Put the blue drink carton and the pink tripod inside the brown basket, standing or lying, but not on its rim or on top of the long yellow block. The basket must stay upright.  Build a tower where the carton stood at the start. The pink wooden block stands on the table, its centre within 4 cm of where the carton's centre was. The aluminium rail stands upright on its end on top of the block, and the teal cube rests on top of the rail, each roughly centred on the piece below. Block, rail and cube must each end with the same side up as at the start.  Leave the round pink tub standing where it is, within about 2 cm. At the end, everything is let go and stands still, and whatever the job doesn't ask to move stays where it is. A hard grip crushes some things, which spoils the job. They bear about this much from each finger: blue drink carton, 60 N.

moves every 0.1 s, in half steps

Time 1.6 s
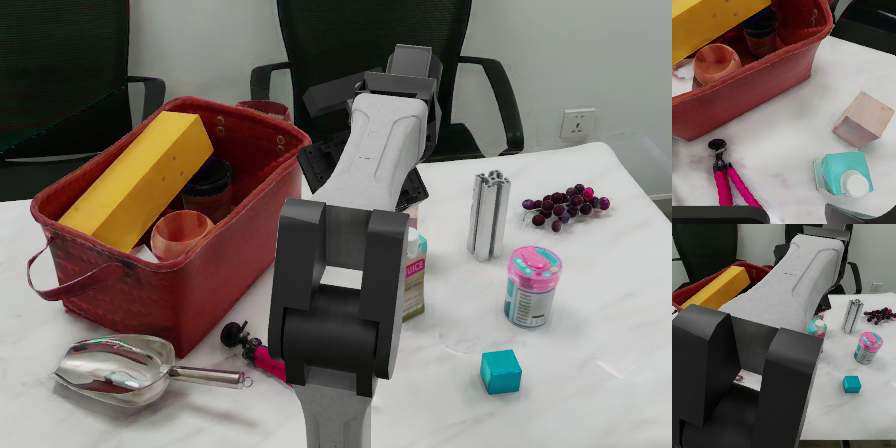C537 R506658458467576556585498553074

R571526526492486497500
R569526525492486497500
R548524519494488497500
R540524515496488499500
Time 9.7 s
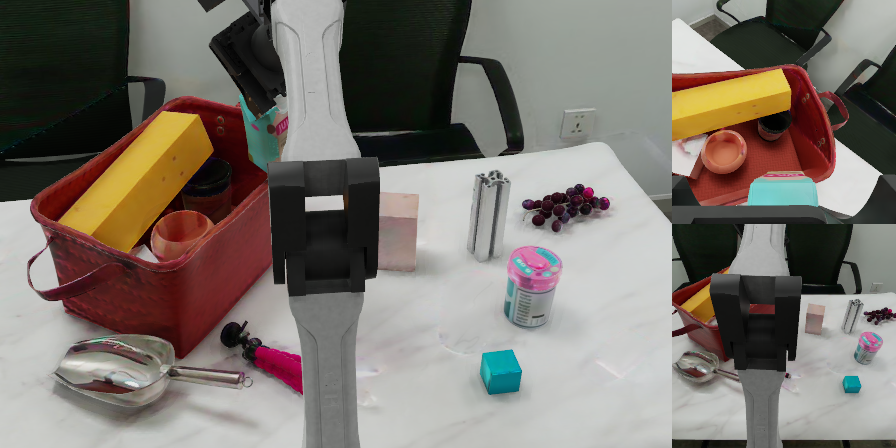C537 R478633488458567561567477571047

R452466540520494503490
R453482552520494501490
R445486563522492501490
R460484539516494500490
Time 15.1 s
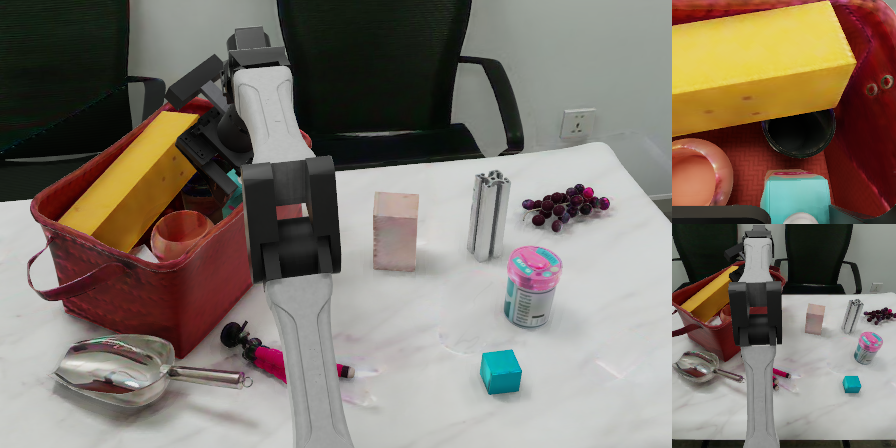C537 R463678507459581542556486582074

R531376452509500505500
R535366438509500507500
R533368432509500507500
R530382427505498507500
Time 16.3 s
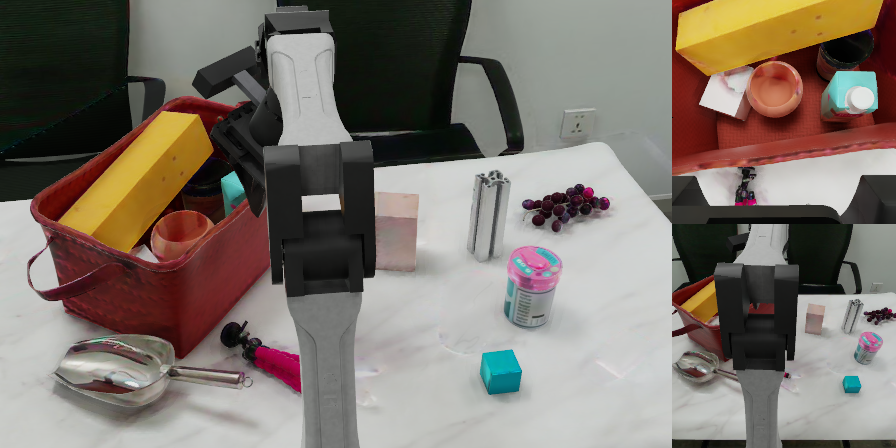C537 R478661471459587526559503581040

R537510420497496504500
R535516422497496504500
R534520426499496504500
R532524428499496504500
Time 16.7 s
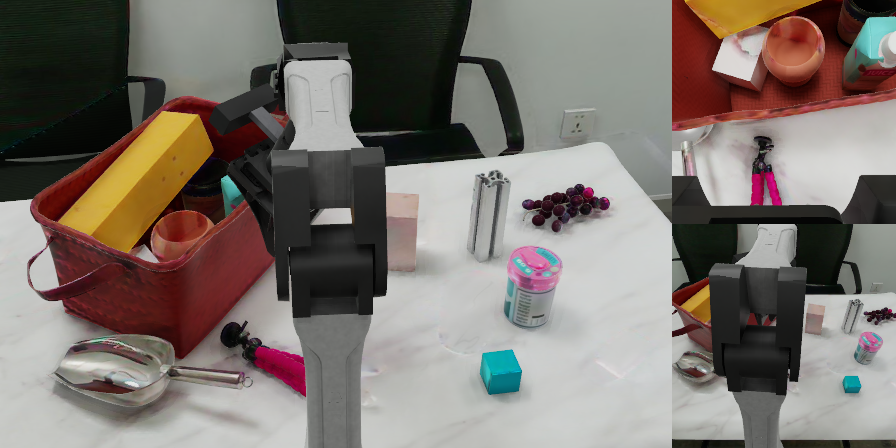C537 R483668459459589519559510580040

R521510448
R521512450503498504500
R521520446503498504500
R527528435499498504500
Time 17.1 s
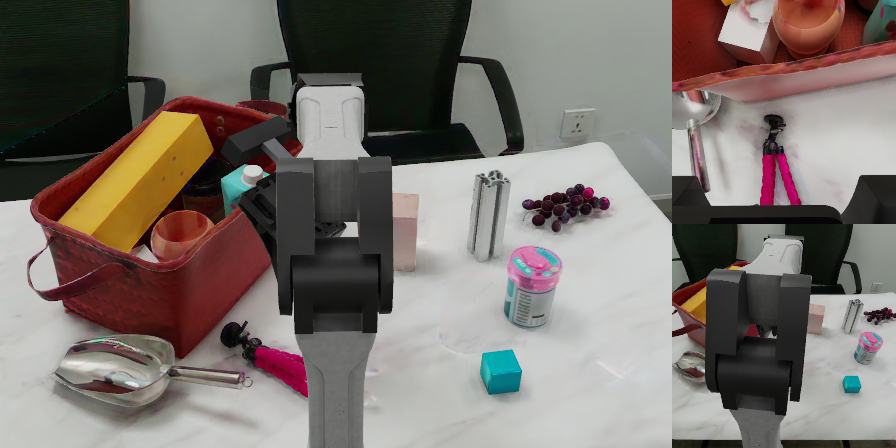C537 R486674452459590516559513580040

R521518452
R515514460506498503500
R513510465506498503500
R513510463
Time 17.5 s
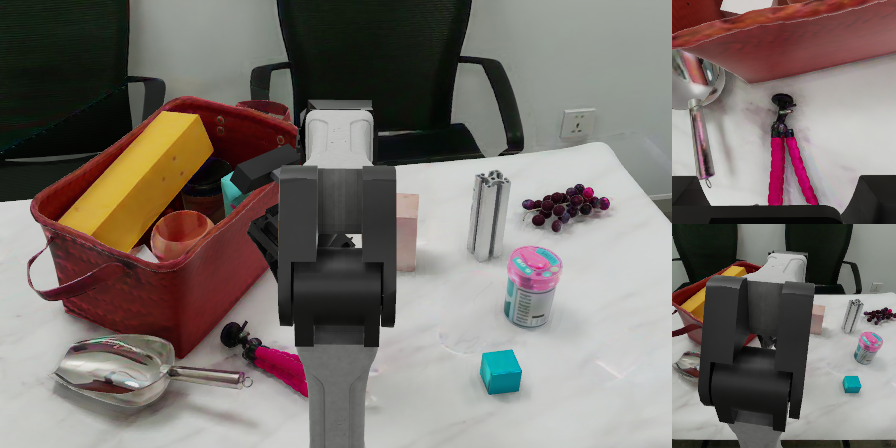C537 R489680444459590512559516579040

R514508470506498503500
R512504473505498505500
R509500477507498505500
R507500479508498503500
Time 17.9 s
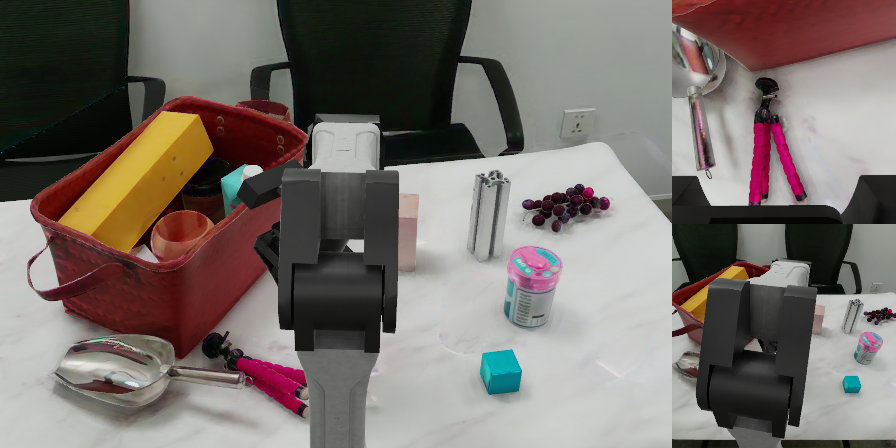C537 R491683441459591510559518579040

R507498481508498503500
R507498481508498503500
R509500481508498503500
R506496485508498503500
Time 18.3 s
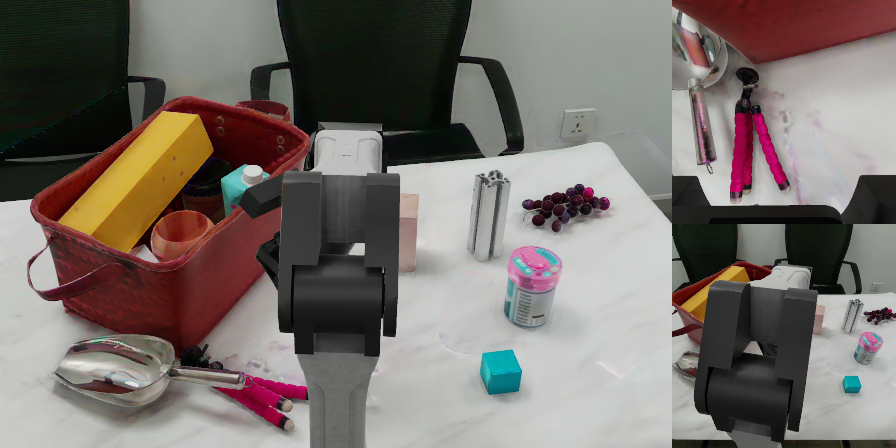C537 R491684439459591508558519579040

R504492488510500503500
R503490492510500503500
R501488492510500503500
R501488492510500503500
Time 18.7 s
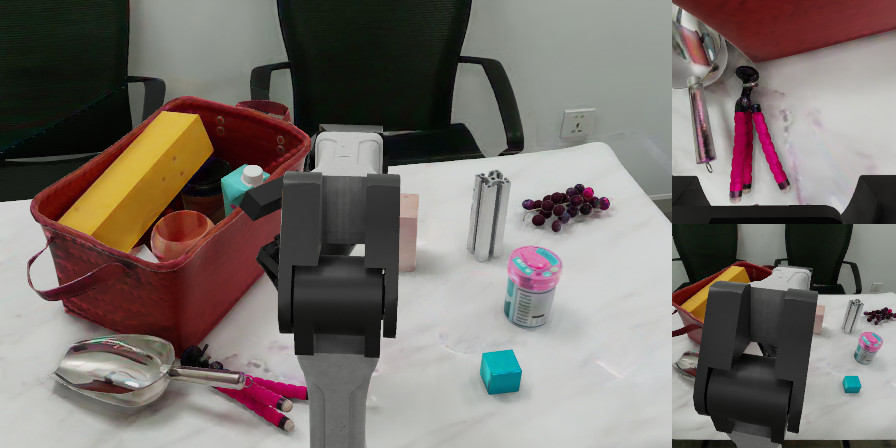C537 R492685439459591509558519579040

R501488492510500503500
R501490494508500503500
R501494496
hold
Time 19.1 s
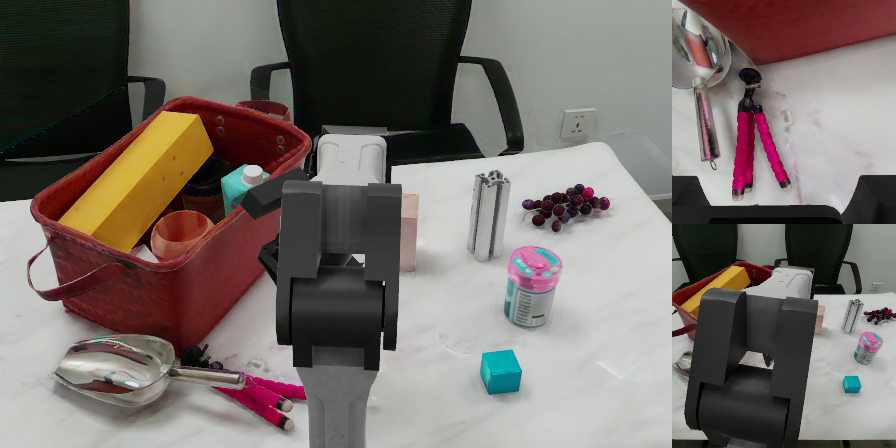C537 R492683438458590512558517580040

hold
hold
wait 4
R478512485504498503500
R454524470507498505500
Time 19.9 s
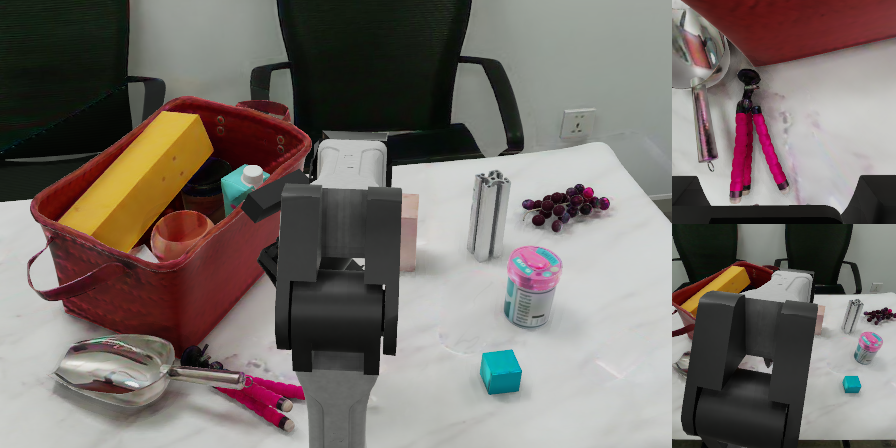C537 R491684438457589515558514580040

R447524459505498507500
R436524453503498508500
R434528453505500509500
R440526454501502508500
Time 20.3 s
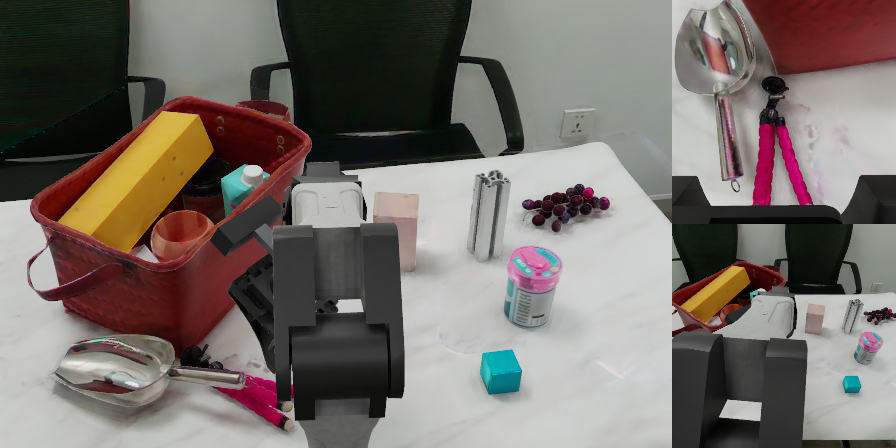C537 R482689431454586520554510583040

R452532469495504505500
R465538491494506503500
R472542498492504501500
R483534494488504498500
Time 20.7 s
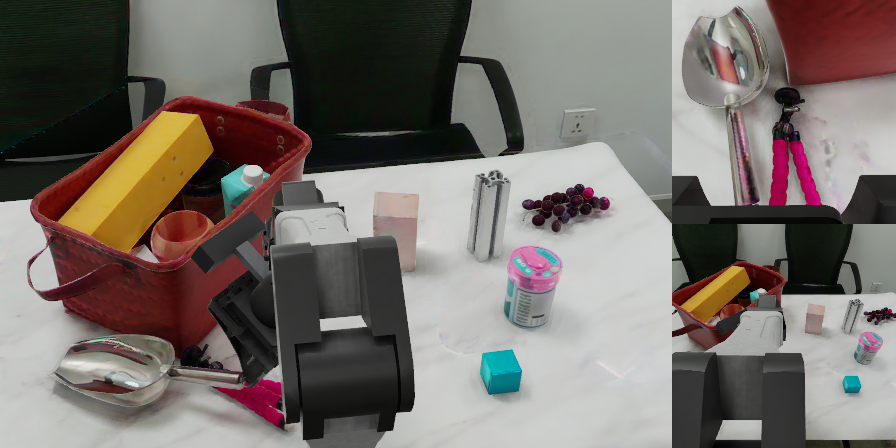C537 R477693431451584523555509583040

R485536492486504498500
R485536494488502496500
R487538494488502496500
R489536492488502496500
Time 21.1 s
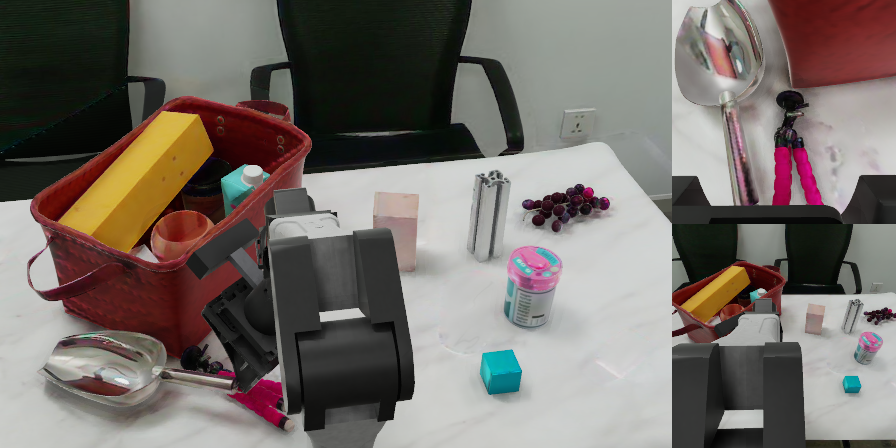C537 R474696431451584522555510583040

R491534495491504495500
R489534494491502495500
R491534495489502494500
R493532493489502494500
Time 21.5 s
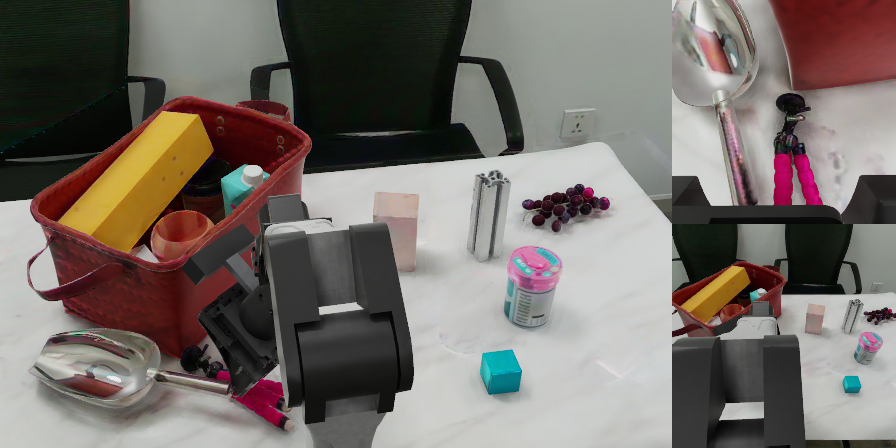C537 R473698432450584522555510583040

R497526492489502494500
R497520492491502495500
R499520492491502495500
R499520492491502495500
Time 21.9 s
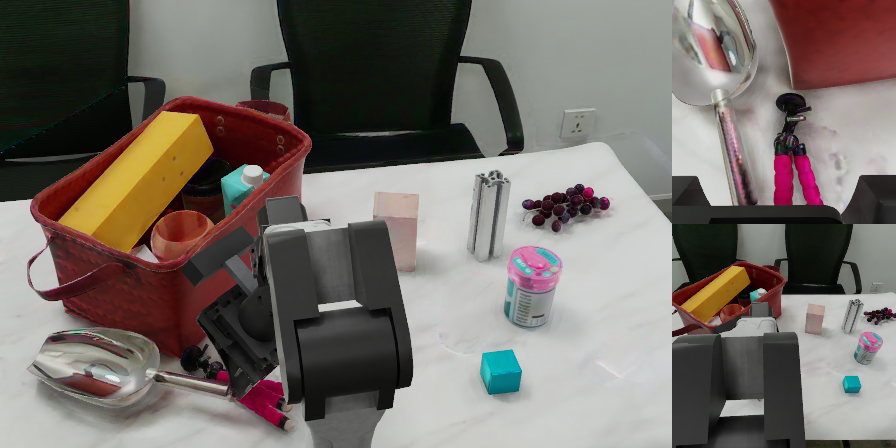C537 R473699432451584522555511583040

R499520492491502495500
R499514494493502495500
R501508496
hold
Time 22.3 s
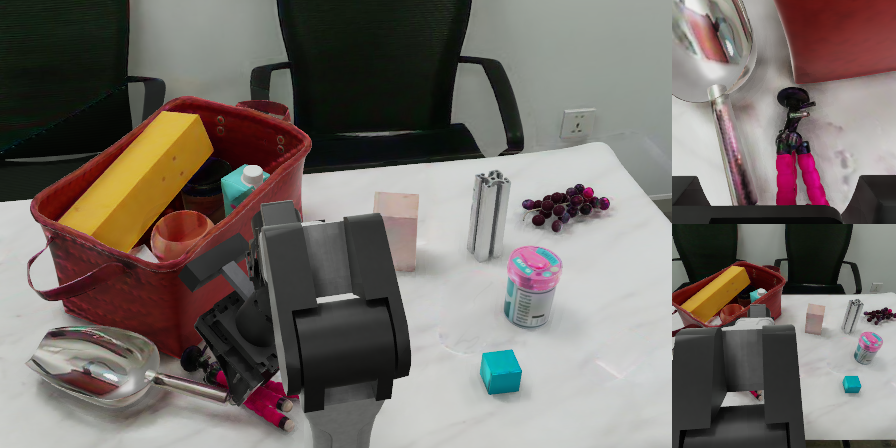C537 R472701431453586519556512582040

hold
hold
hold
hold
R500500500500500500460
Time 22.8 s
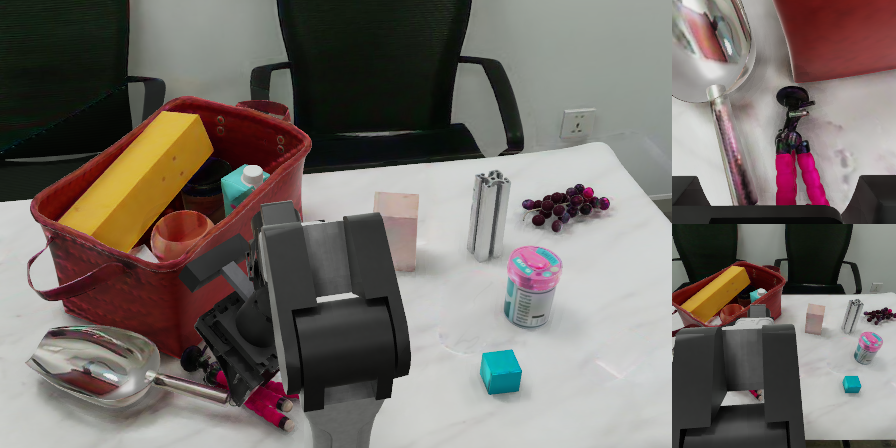C537 R473701431453586519556512582032

R500500500500500500460
R500500500500500500476
R500500500500500500493
R500500500500500500493
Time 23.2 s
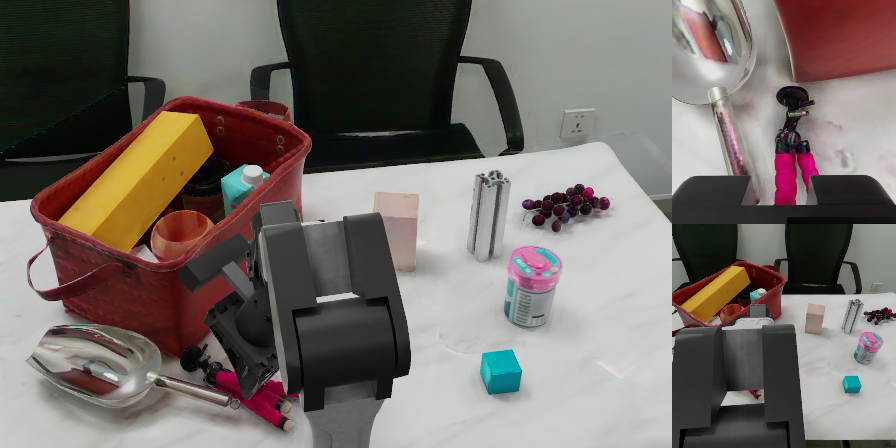C537 R472701431453586519556512582008

R500500500500500500493
R519464494502504500493
R536430491502510502493
R531396498508526503493
R516368534526538505493
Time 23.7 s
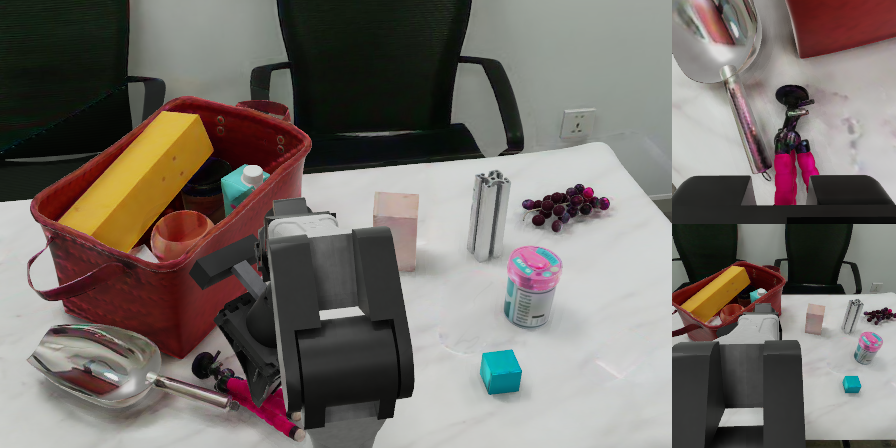C537 R477695425456588517561516577008

R505358541529548506493
R508364527521554507493
R509370519515558506493
R509370519515560506493
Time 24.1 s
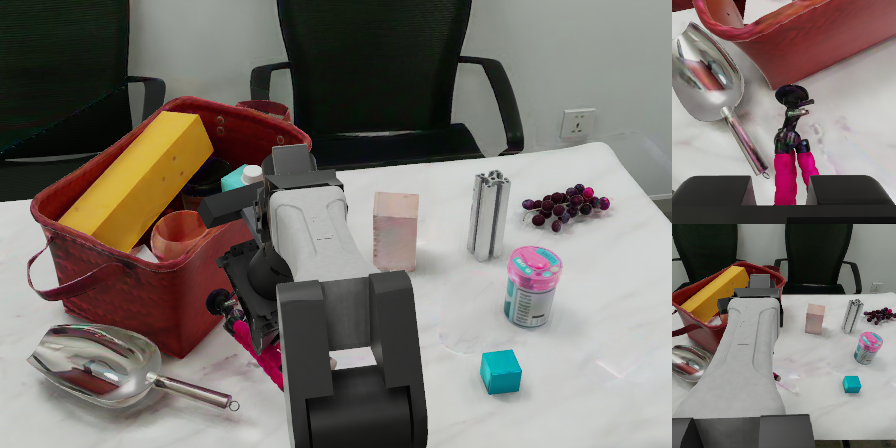C537 R478679428460586532576512563008

R503364525517562506493
R495360526517562506493
R481354534515562506493
R473352539513564506493
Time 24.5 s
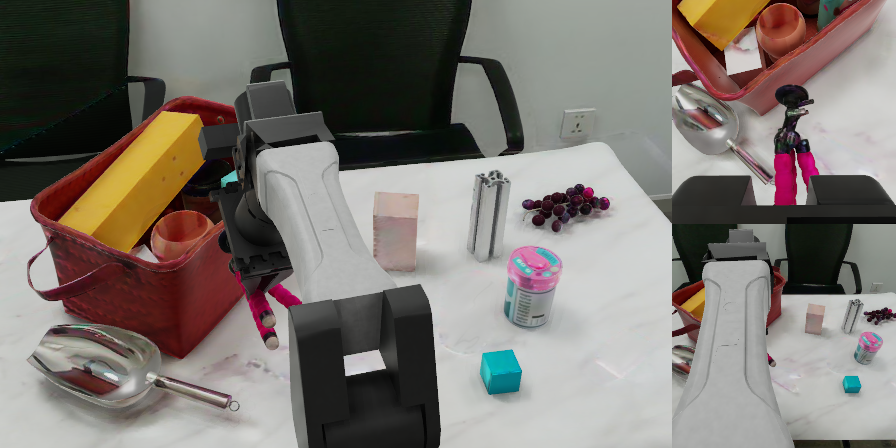C537 R476657431472584546592510538008

R463360553512566504493
R458372559510568503493
R458406571514564504493
R459434577515558506493
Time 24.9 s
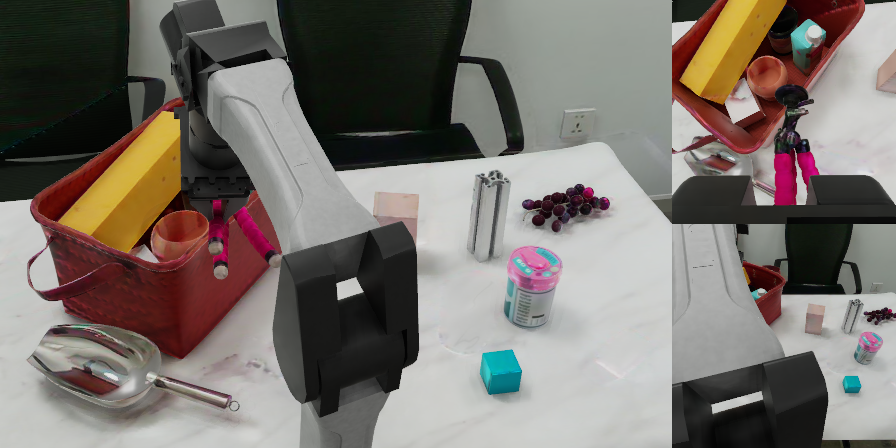C537 R467641440486583554599508512008

R464456576512552504493
R477466553510538503493
R474476557514532504493
R472480561513528506493
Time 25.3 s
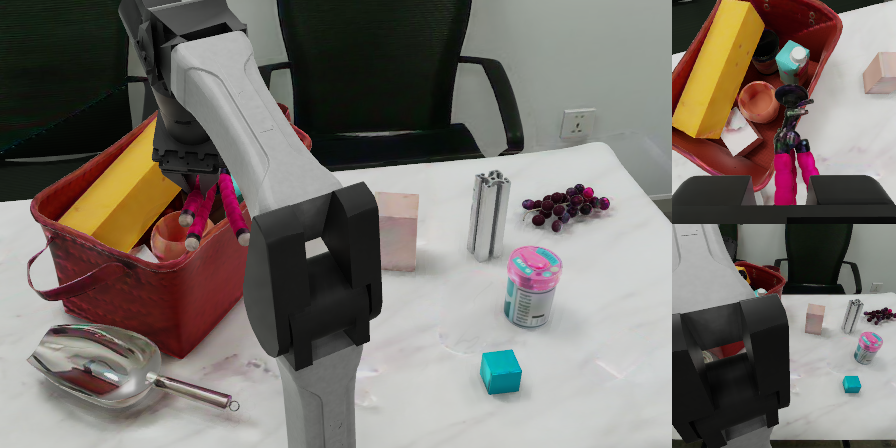C537 R461640450498582557600507495008

R460486571513528506493
R468490558511522506493
R468496558511520506493
R467492564513520506493
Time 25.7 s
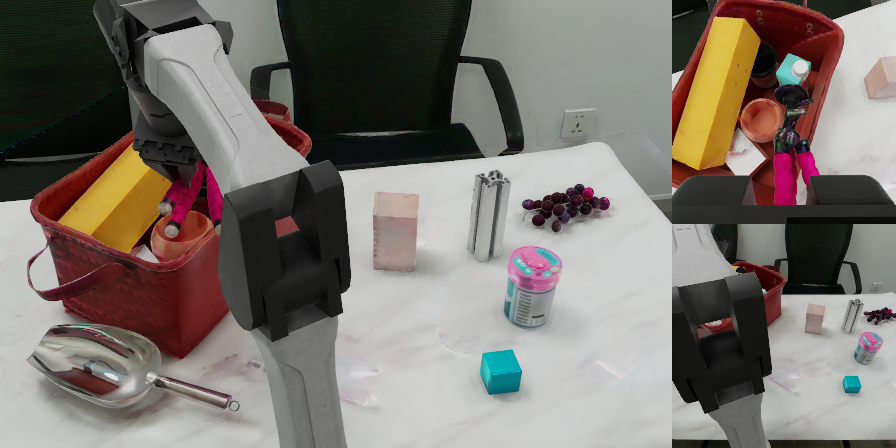C537 R455643459504581558599507484008

R460494575515522506493
R466496560513518506493
R468502558513518506493
R467500564515520506493
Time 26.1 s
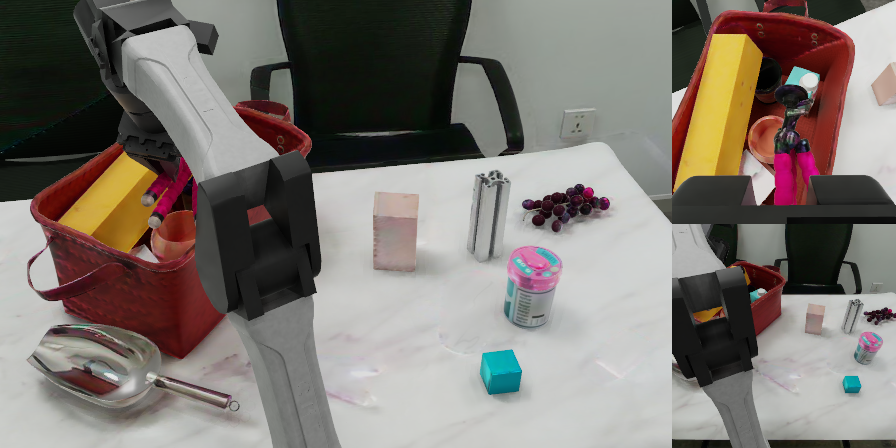C537 R449647469509579560597507476008

R460502575515522508493
R470502557511518506493
R478520545509516505493
R480530542509516505493
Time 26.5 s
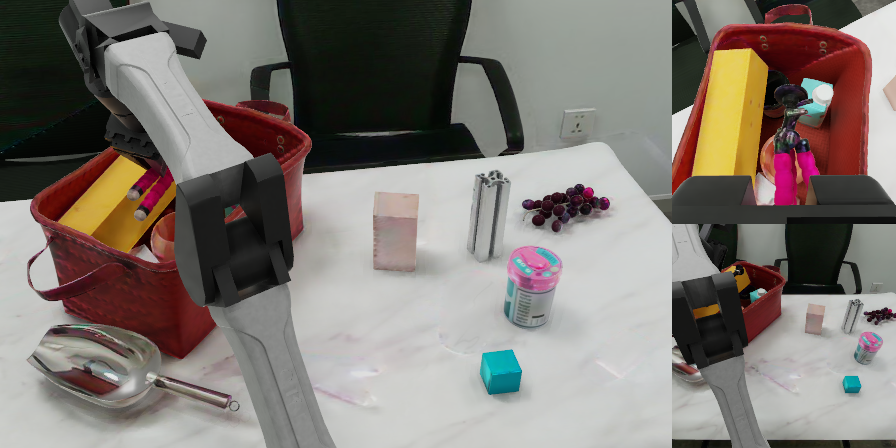C537 R445651477513578562595509469008

R478538545509516505493
R484570532502512500493
R489588521496510497493
R497584508494506497493
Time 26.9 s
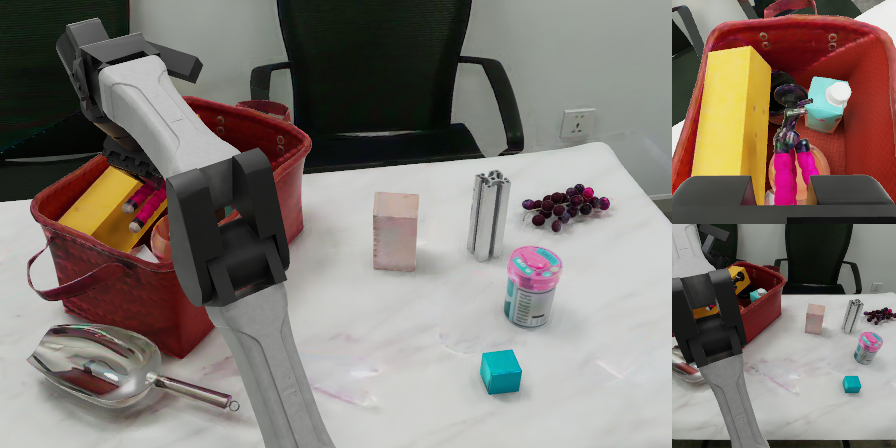C537 R441663484516576563592511464008

R499542504
R502524502
R502512502504504503493
R502512498
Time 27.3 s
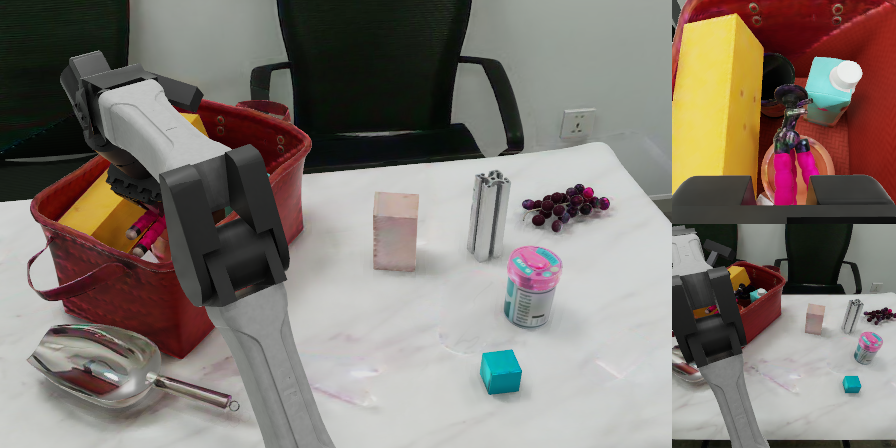C537 R441672484518577561592509462008

R502502498506504503493
R502496500506502503493
R502488498506502503493
R500484500507502505493
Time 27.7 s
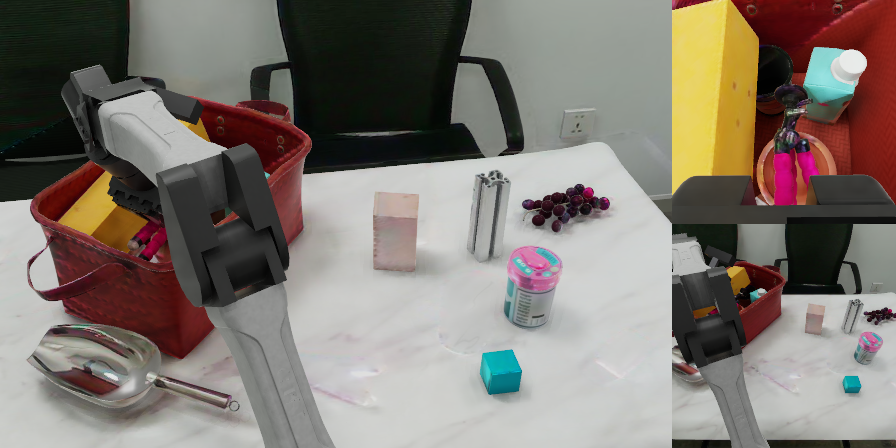C537 R441676484519577561592508461008

R502490498505500505493
R502496498
R503498496
R503498496
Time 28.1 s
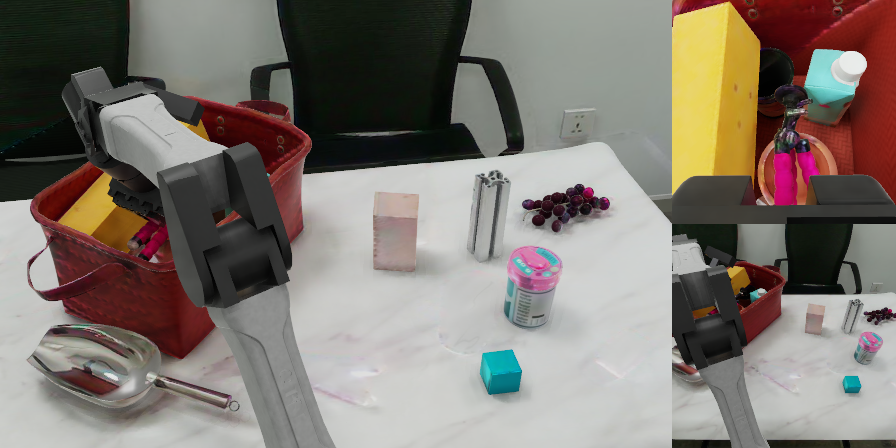C537 R441676485518576563592510461008

R503498496
R503498496
R503498496
R503498496
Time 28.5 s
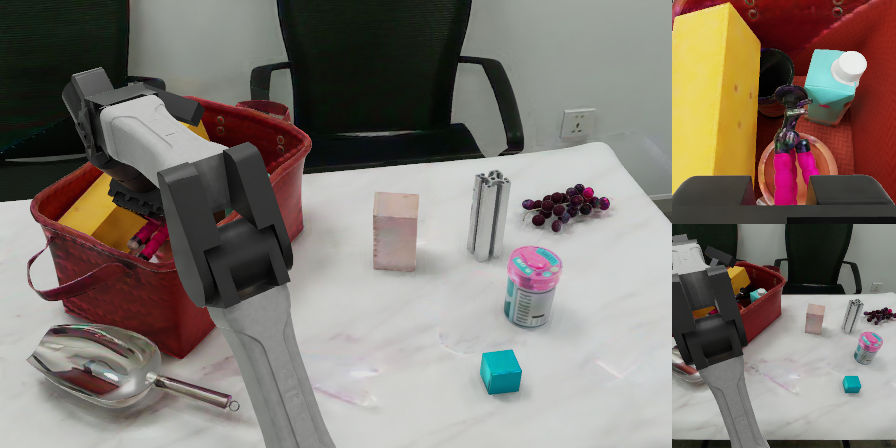C537 R441676485518576563592511462007

R503498496
R501498496
R501498496
R499498496
R499498496
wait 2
R500498498498500500531
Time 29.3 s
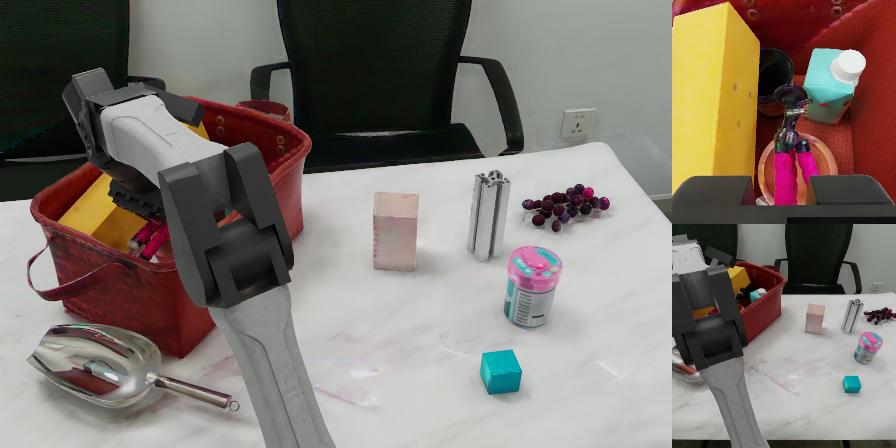C537 R441676484518576563592511461010

R500498498498500500531
R500496502500500500525
R497492510
R497490510
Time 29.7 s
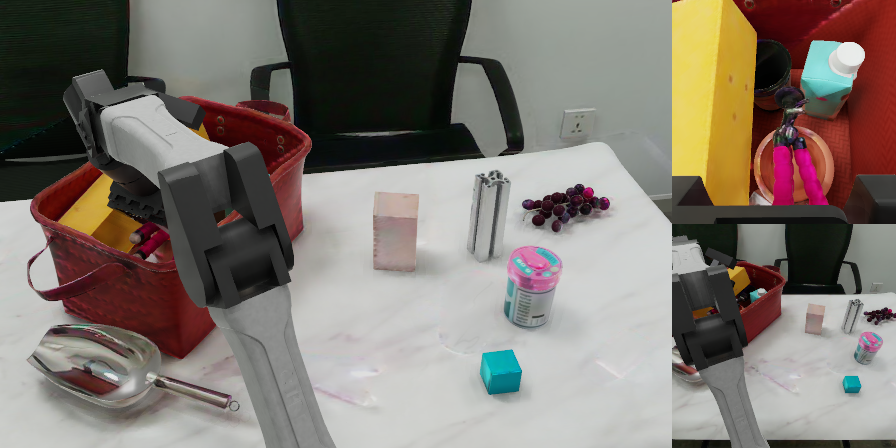C537 R441677483517577561592510462038

R497492510
R499492510
R499492510
R501460496
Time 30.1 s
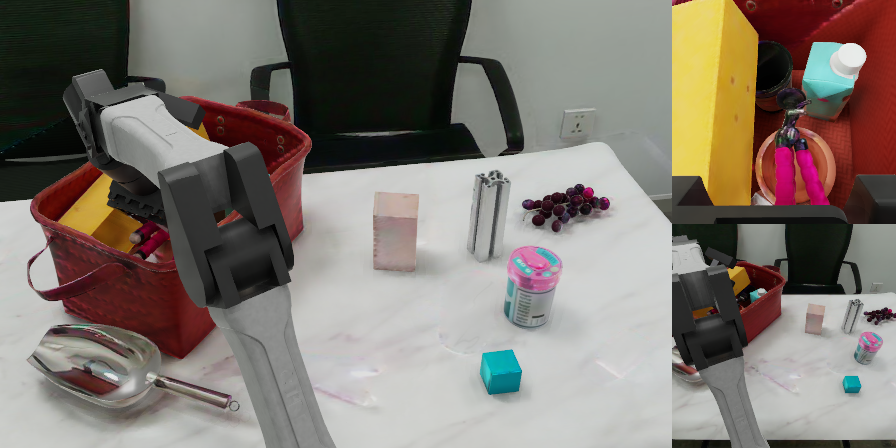C537 R441676483517577561592510462038

R502428486
R534404499506498499500
R564396517510496497500
R592396520509492493500
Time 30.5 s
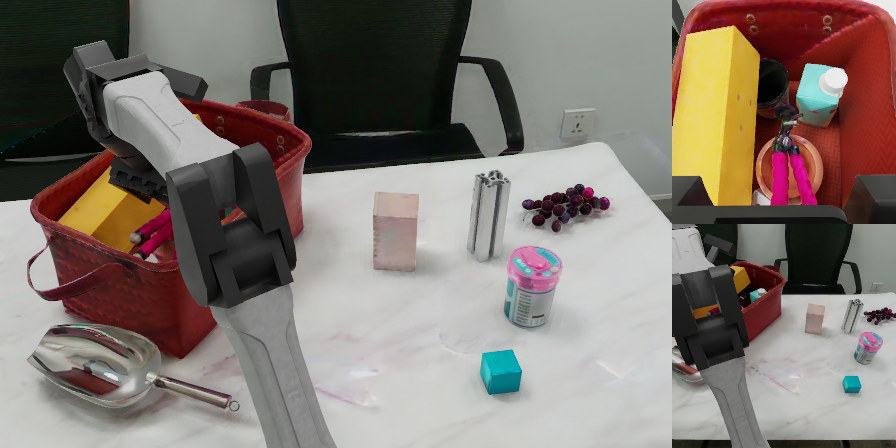C537 R445666483518577562592509463038

R613388527511490493500
R616384526511486493536
R610390521509480493536
R599418517509478493522
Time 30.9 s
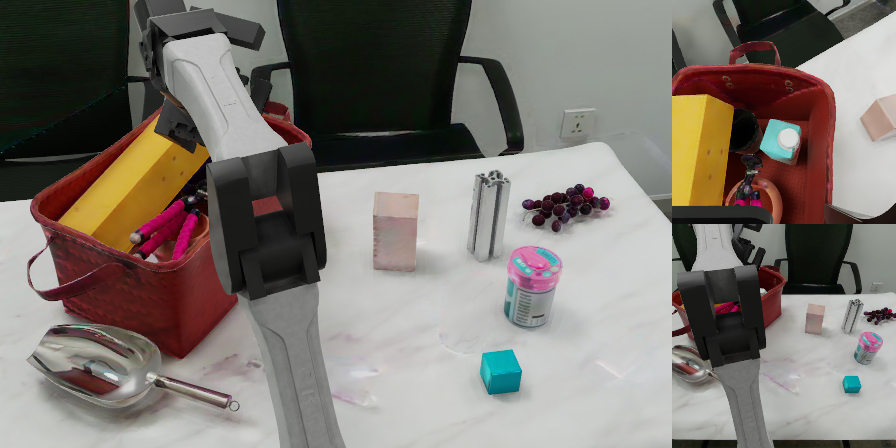C537 R462653489519573565593508464073

R591444514507478493500
R583462511505478493500
R580492505499480490500
R580514507497480490500
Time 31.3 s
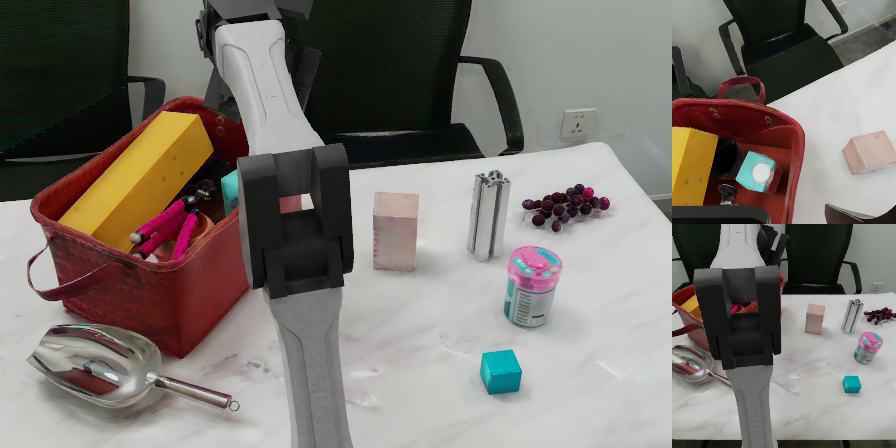C537 R477645494516568571595508471074

R580526507497480490500
R580534505497482492500
R576536502499482492500
R572538502499482492500
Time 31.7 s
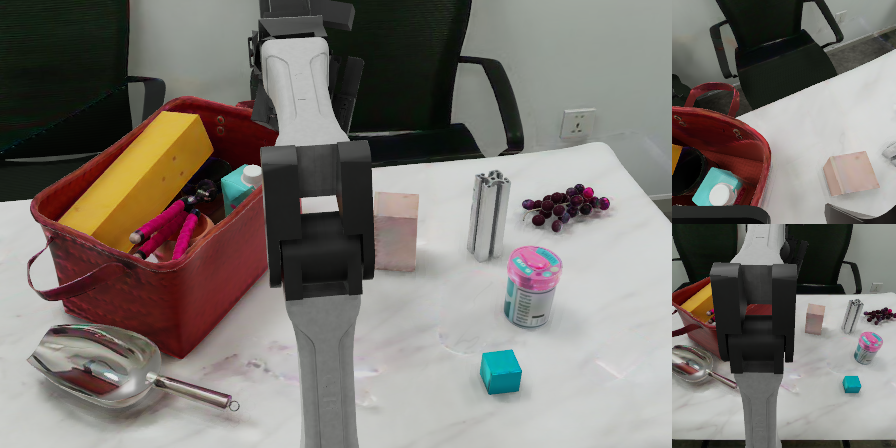C537 R493651499515566573597504476074

R545526494497484494500
R543530494497484496500
R546534500501484496500
R560546502501486494500
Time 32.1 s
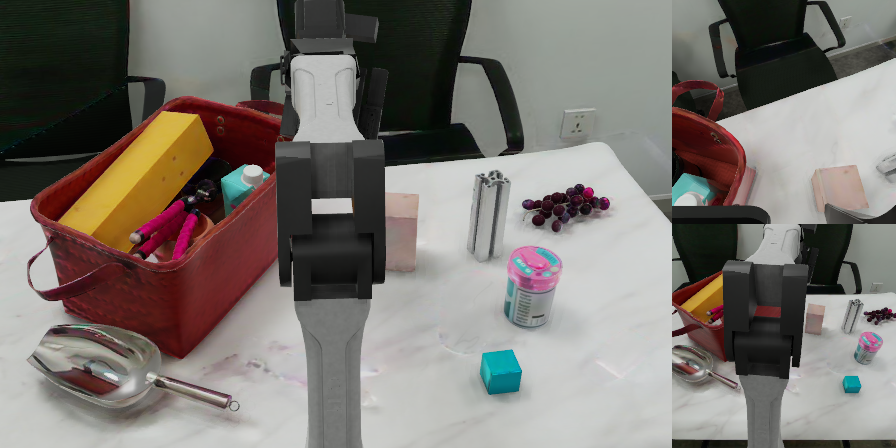C537 R501657502513565575598503481074

R547536494497490496500
R543540492497488496500
R542544502501486496500
R551558499499488496500
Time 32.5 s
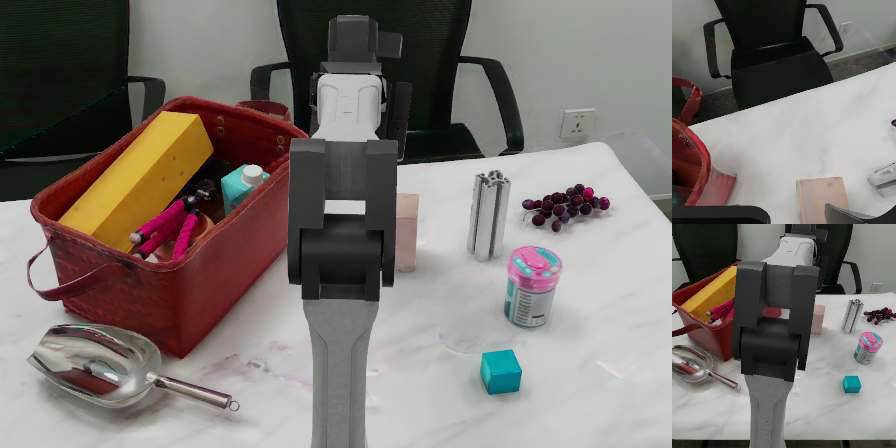C537 R509663504512563577599501484074

R543548494495490495500
R533546492494490497500
R525546497496490497500
R525556495494490497500
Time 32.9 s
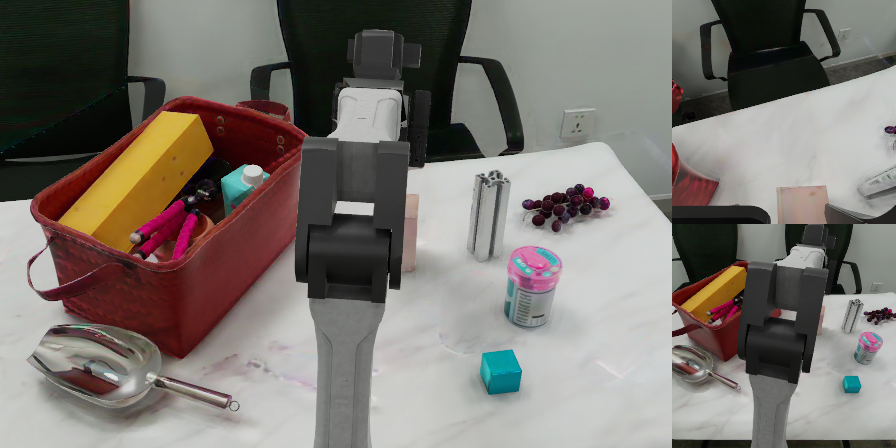C537 R515665505511561579599500486074

R525558493492492499500
R521554493490494499500
R517554494490494499500
R513558496490494499500
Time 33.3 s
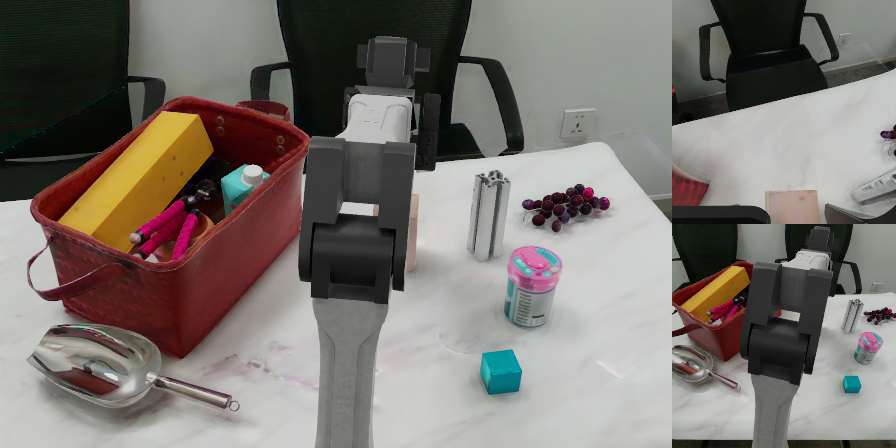C537 R518667506510559580599499488074

R513564494488494500500
R515568492486496500500
R517566492488496500500
R513560492488496500500
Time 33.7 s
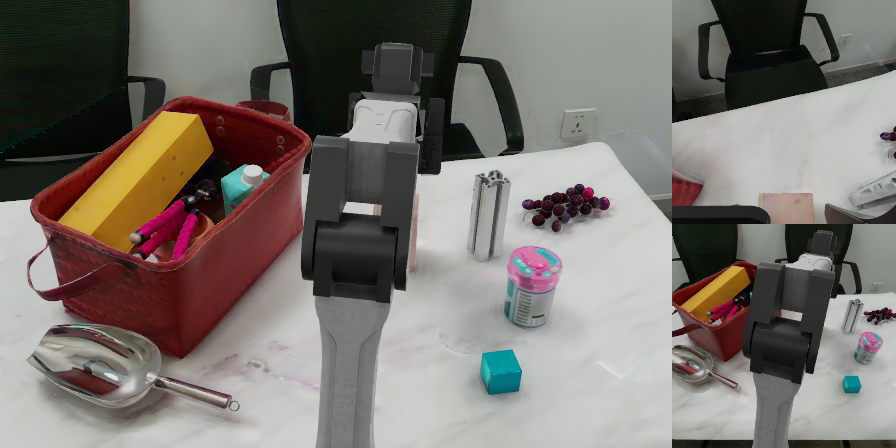C537 R520669506510559580599498489074

R507556491488496502500
R503552490488496502500
R503550490488498502500
R503550490488498500500
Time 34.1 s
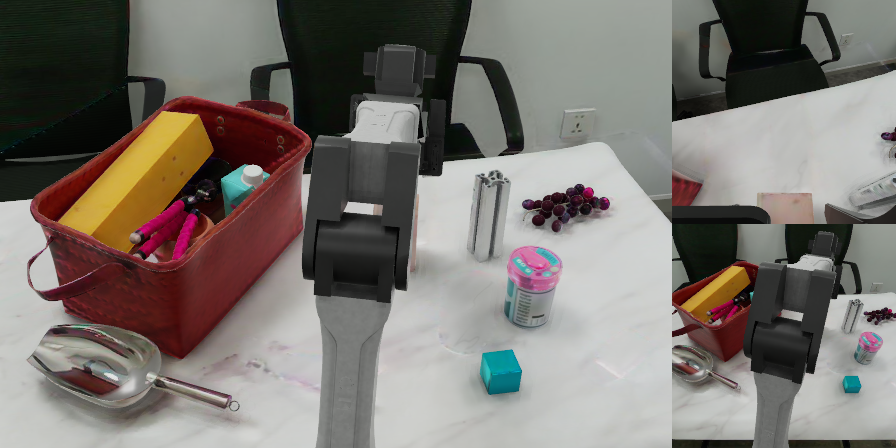C537 R520670506509559580599498490074

R505550491488498500500
R503546490490498501500
R503530494494500501500
R500510498
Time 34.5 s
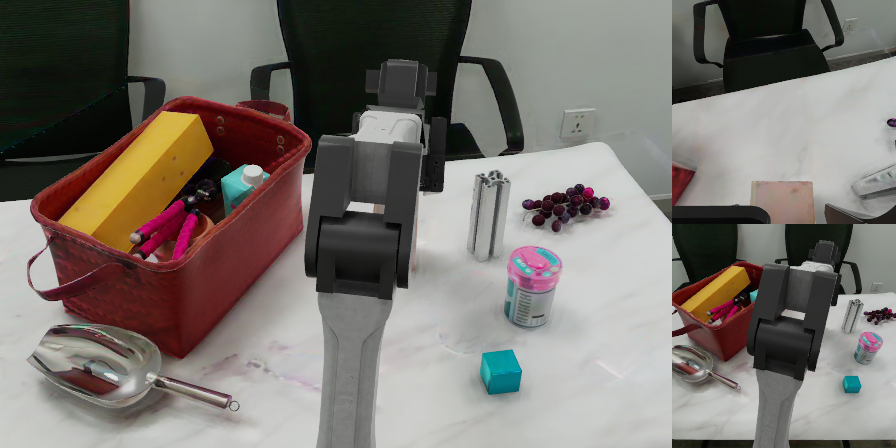C537 R521676505508564577600498491074

R500496502
R500492502
R500494500
R500494500
R500494500
R500496500
R500496500
R500496500
R500496500
R500496500
R500514500496500501500
R500532500492500501500
R500548500490500503500
